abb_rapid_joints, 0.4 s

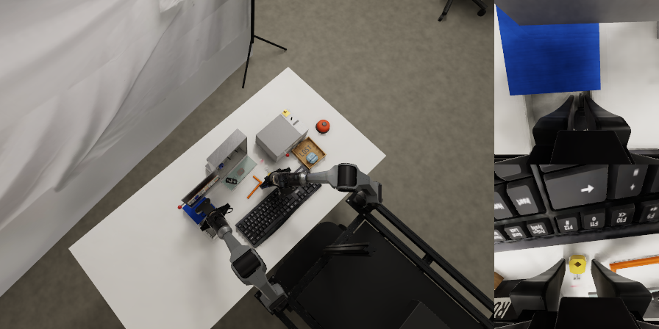R joints 30 124 -77 -24 39 -112, 371 -64 15, 33 -7 -94, 19 98 0, 41. L joints -7 118 -72 -1 35 -4, 421 258 20, 23 -3 -97, -2 -100 3, 16. Camera 189 252 1434, 21 -19 -96, -68 -73 -1
T_ROB_R: MoveAbsJ [30.0,123.9,-77.4,-23.8,39.0,-111.8], vmax, fine, tool0;
T_ROB_R: g_MoveTo 40.5;
T_ROB_L: MoveAbsJ [-6.5,117.8,-71.9,-0.8,35.1,-3.7], vmax, fine, tool0;
T_ROB_L: g_MoveTo 15.9;

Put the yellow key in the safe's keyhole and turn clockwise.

T_ROB_R: MoveAbsJ [29.7,124.2,-76.8,-25.1,37.8,-110.8], vmax, fine, tool0;
T_ROB_R: g_MoveTo 33.0;
T_ROB_L: MoveAbsJ [-6.8,118.5,-71.8,0.3,33.6,-3.7], vmax, fine, tool0;
T_ROB_L: g_MoveTo 9.7;
